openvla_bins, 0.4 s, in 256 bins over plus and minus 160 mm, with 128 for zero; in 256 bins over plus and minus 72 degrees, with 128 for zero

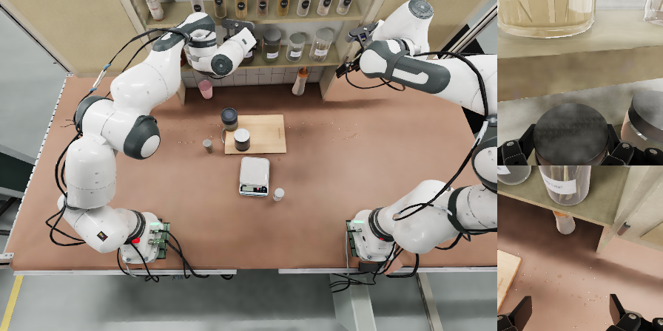R 418 -395 908, -11 5 99, 93 -35 12, 84. L -14 -568 943, 22 -68 70, 97 21 -10, 78. Camera 1048, -1 -36 -93

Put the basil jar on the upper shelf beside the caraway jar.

128 128 128 128 128 128 255 123 136 125 128 128 128 255
